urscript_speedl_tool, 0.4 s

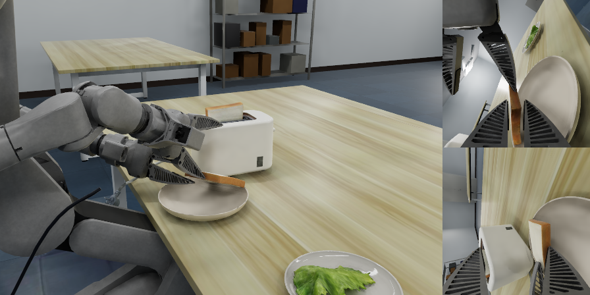R -29 346 927, 53 50 68, -31 86 -40, 119. L -74 413 940, 93 19 -31, -30 89 -35, 29. Camera 483, 0 34 94, 100 0 0

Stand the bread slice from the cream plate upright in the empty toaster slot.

speedl(in_tool([0.000, 0.000, 0.000, 0.00, 0.00, 0.00]), a=5) # right
rq_move(3) # right
speedl(in_tool([0.001, -0.004, 0.021, 0.00, 0.00, 0.00]), a=5) # left
rq_move(188) # left
